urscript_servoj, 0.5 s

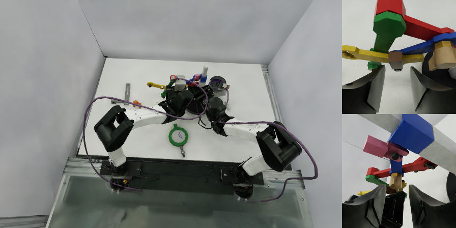R joints 39 88 38 47 19 59, 373 -38 206, 94 34 -5, 14 -52 -84, 38. L joints -51 99 62 7 -54 -22, 381 58 163, 94 14 -29, 13 -99 -6, 40. Camera -159 42 930, 47 3 -88, 6 -100 0
servoj([0.6890, 1.5371, 0.6664, 0.8139, 0.3282, 1.0272]) # right
rq_move(152) # right
servoj([-0.8822, 1.7324, 1.0785, 0.1196, -0.9484, -0.3865]) # left
rq_move(149) # left

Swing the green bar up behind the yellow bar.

servoj([0.7248, 1.4352, 0.5890, 0.8106, 0.4082, 1.0346]) # right
rq_move(149) # right
servoj([-0.9434, 1.6532, 1.0755, 0.0708, -1.0206, -0.4418]) # left
rq_move(148) # left
